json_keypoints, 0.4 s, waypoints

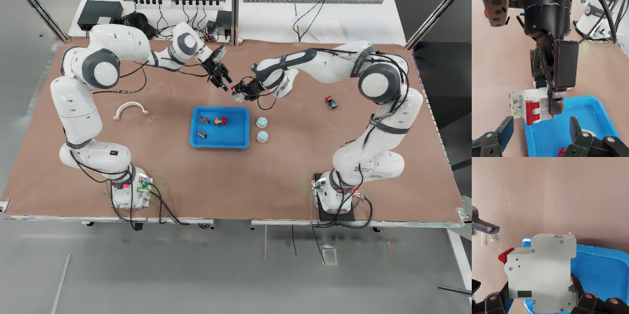R 427 -19 164, -1 70 -71, 1 -71 -70, 65. L 462 33 214, -37 -65 -66, -93 26 27, 65. Camera -313 -11 1170, 37 0 -93, 2 -100 1
{"right": {"points": [428.4, -103.9, 249.6, 426.9, 10.8, 194.3, 428.1, -49.5, 134.5]}, "left": {"points": [506.6, 111.6, 292.5, 422.2, 44.0, 225.3, 501.2, 22.1, 202.1]}}

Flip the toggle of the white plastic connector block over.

{"right": {"points": [428.8, -103.1, 250.0, 427.1, -2.6, 180.8, 427.7, -34.2, 149.3]}, "left": {"points": [498.3, 101.9, 284.9, 414.6, 33.4, 217.5, 494.1, 12.1, 194.6]}}
